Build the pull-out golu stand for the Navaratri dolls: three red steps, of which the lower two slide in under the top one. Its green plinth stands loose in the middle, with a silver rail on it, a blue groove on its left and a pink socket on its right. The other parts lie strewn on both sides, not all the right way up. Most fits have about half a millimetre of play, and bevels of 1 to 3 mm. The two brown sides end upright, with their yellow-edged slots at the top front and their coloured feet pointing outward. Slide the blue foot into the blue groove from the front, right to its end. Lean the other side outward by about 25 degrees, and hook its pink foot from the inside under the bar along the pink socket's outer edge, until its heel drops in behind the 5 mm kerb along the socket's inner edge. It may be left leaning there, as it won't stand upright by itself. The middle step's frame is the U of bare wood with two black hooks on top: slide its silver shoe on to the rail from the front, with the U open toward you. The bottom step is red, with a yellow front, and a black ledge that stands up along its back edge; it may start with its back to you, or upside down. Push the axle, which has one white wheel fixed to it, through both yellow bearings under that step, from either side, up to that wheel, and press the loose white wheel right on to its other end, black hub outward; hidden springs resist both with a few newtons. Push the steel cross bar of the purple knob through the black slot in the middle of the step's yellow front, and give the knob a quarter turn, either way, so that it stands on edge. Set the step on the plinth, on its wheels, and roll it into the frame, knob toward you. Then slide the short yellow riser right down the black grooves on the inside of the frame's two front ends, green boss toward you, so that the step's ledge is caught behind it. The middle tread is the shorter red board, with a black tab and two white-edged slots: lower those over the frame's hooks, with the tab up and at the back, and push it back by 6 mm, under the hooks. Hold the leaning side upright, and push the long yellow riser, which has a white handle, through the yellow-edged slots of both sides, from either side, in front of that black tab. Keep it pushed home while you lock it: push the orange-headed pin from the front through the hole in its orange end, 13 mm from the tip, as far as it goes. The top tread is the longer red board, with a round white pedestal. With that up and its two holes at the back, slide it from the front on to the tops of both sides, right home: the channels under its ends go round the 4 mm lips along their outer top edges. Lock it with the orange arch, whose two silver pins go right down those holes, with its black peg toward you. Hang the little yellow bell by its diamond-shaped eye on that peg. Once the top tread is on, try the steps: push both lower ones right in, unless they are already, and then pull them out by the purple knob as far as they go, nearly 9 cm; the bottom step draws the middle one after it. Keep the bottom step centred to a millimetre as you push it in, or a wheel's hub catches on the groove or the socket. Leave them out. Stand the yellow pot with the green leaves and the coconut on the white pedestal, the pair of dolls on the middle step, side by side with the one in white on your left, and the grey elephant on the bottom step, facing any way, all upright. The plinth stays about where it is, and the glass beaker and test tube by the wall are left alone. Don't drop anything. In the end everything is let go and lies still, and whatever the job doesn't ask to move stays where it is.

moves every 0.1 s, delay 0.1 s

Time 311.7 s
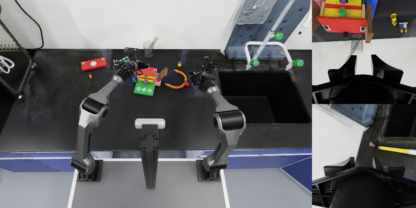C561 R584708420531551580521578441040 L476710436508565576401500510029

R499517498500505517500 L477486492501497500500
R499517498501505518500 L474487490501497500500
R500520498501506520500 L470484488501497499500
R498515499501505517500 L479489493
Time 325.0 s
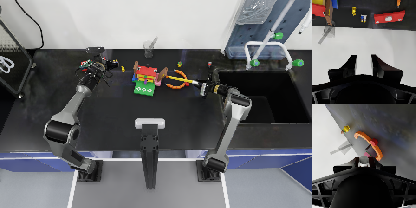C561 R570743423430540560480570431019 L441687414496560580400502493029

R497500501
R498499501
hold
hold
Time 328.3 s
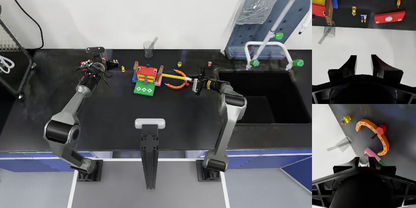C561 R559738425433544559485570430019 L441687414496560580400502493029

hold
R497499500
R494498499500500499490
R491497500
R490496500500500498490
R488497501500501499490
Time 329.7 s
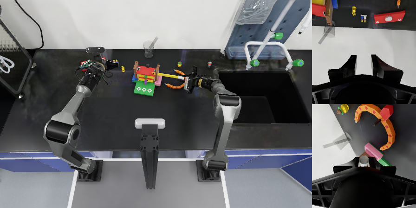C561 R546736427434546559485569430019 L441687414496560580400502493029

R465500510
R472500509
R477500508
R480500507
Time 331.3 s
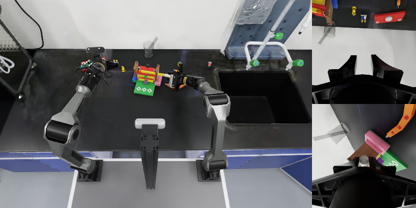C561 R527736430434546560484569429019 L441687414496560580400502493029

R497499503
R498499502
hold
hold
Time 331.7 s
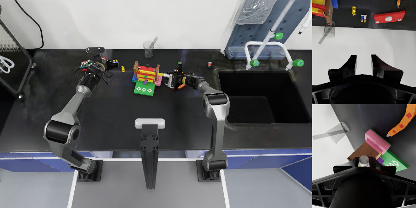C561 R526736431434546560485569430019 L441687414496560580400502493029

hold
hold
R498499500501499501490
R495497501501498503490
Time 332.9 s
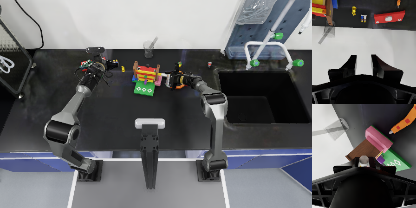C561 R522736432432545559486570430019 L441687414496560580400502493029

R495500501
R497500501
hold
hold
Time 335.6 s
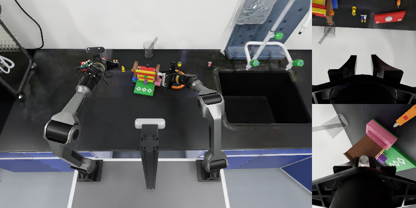C561 R516736433433545559486570430019 L441687414496560580400502493032

L512524521501507496500
L516530527502508495500
L516529526502508495500
L512529527504506494500
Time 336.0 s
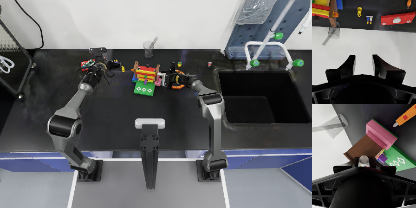C561 R516736433433545559486570430019 L445696421504559580400507500034

L509529528506505493500
L507529530507504492500
L505519521506503494500
L498517520508500495500
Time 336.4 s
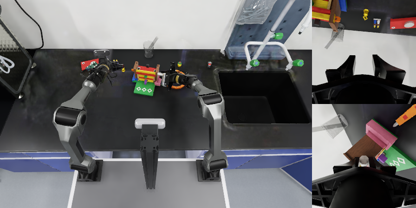C561 R516736433433545559485570430019 L447707430512557582401514505034

L492517522510497494500
L487520526512496494500
L490513519509496495500
L484511515510494497500
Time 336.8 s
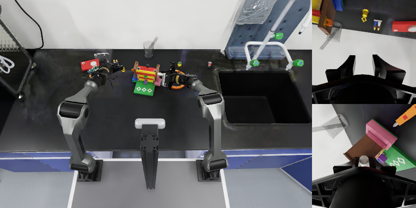C561 R516736433433545559485570430019 L444716436512551585402517504034

L477510514510491498500
L470512516512489499500
L475507512510491500500
L471506508509489501500
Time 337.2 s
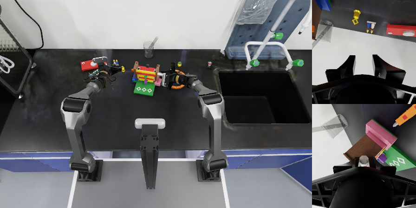C561 R516736433433545559485570430019 L437726441505545589402519496034

L467506506509488502500
L462509506509486503500
L470504504508489503500
L467505502507489504500
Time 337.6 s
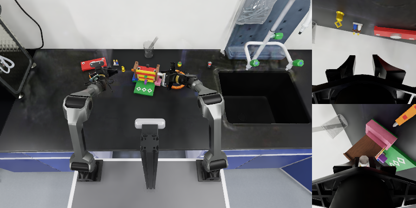C561 R516736433433545559485570430019 L430732442496542591402516488034

L464505500507488505500
L460508499507486506500
L468503499506488505500
L468504498505488506500
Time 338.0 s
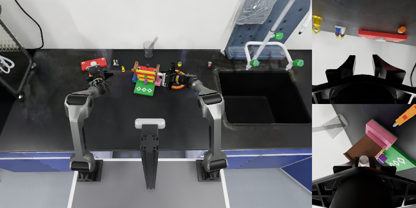C561 R516736433433545559485570430019 L419740443482539590404512475034

L467504498505488507500
L465504498505488508500
L469501499505490507500
L473497501506491506500
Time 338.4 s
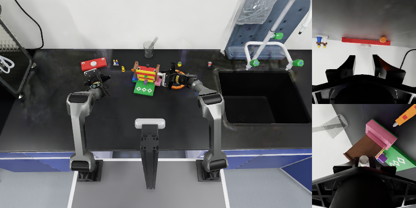C561 R516736433433545559485570430019 L410748441470538587406506466034

L479493502506493506500
L483490502505494505500
L485488502505495504500
L489484502505496503500
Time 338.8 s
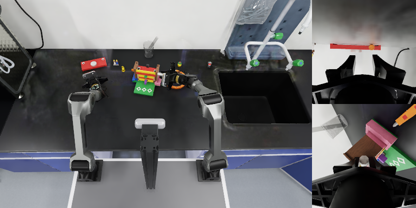C561 R516736433433545559485570430019 L405752441464537586408502461034

L490484502505497503500
L490485503505497503500
L490487503505497504500
L490487503505497504500
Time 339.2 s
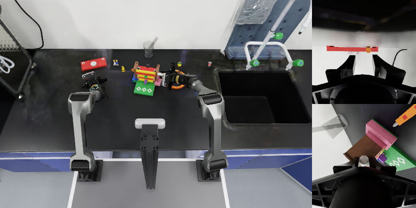C561 R516736433433545559485570430019 L404754441463537585409502459034

L491486503505497503500
L492483503505497503500
L493480503506498503500
L494479503506498503500
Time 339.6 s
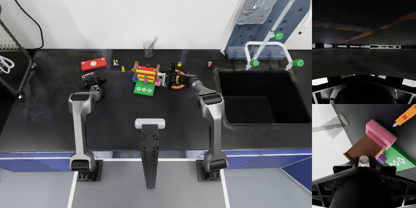C561 R516736433433545559485570430019 L403756442462537585409501458034

L495479502506498502500
L496479503505498502500
L496479503505498502500
L496481502505499502500
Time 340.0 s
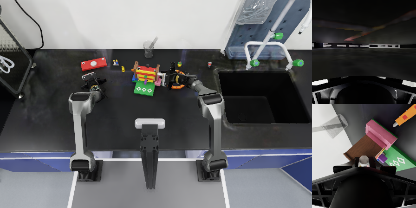C561 R516736433433545559485570430019 L402755442460535585410500457034

L498484502504499501500
L499489501
L500495500
hold
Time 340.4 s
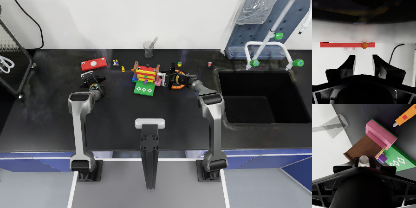C561 R516736433433545559485570430019 L401750442459532586410501457034

hold
hold
L500502499
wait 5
L500506503
L499510506500501500500
L498515509
L498521511499502499500
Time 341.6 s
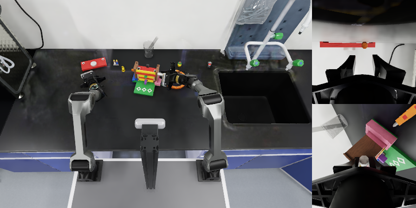C561 R516736433433545559485570430019 L401752443459532586410501457034

L498519511
L498516510
L499512509
L500511508
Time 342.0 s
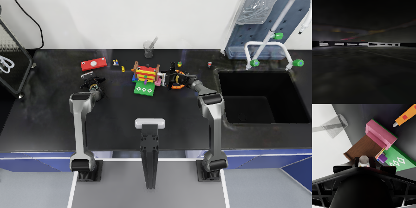C561 R516736433433545559485570430019 L399757446460532586410501457034

L501508506
L502506504
L501504503499500500500
L499503502
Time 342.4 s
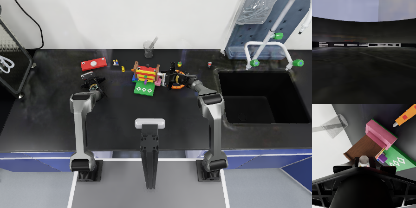C561 R516736433433545559485570430019 L399757447460531586410501457034

L499503501499500501466
L499503500499500500466
L500503500499500500481
L500503500499500500489
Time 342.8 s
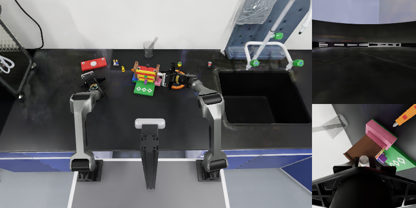C561 R516736433433545559485570430019 L399757447460531586410501457012

L500503500499500500489
L500503500499500500489
L501498499
L502492498498500499490
L501484499
L499476500500500500490
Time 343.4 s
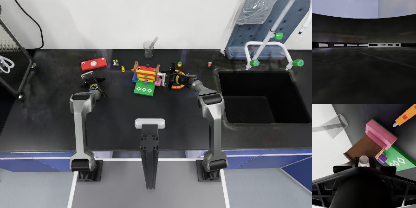C561 R516736433433545559485570430019 L399757447460533585410501457012

L499479501
L499485500
L500492499
L500494499
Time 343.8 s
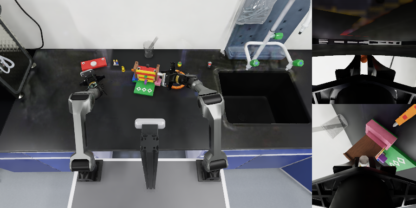C561 R516736433433545559485570430019 L399753447460533586410501457012

L500494499
L500494500
L500494500
L500496500
hold
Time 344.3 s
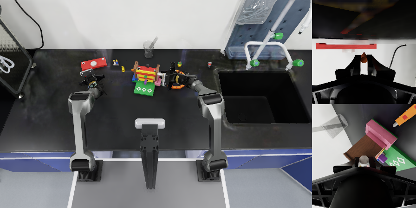C561 R516736433433545559485570430019 L399751447460532586410501457012

hold
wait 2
L511497500501502501490
L521493500503504502490
L532489498504507502490
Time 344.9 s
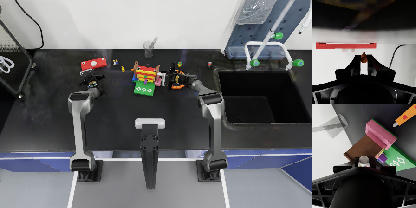C561 R516736433433545559485570430019 L400751447460532586409500458012

L543486498504509502490
L543486498504509502490
L543486496504510502490
L543486493504510502490
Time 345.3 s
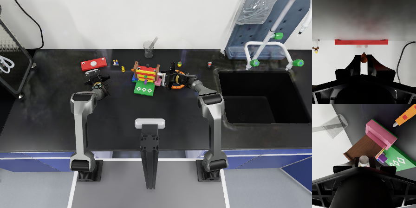C561 R516736433433545559485570430019 L412748445468530590406499466012

L545486491505510501490
L534489494504508501490
L534489492504508501490
L536490488504509501490
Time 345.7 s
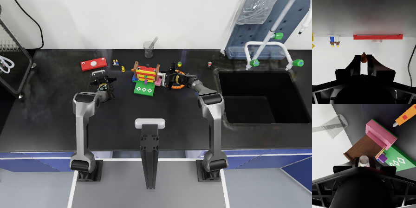C561 R516736433433545559485570430019 L423745442476528593403499475012

L542489485504510501490
L534491489504508500490
L533491488504508500490
L534491485504508500490
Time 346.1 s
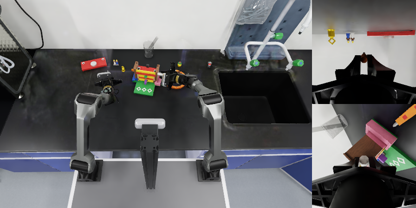C561 R516736433433545559485570430019 L434742438484526595401499484012

L540490480503510500490
L532492486503508500490
L531493485503508500490
L533493482503509500490
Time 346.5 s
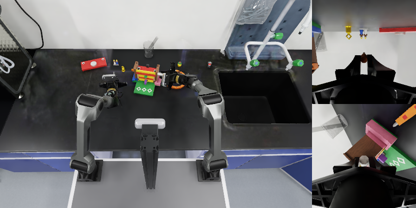C561 R516736433433545559485570430019 L444739432493524597400498493012

L538493477503511499490
L530495483503509499490
L531495483503509499490
L533494481504510499490
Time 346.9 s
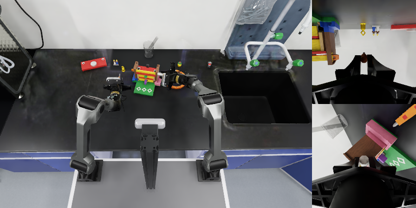C561 R516736433433545559485570430019 L453736426502523597400499503012

L537494479504511498490
L527497486503508498490
L525498493502507498490
L524500497502506499490
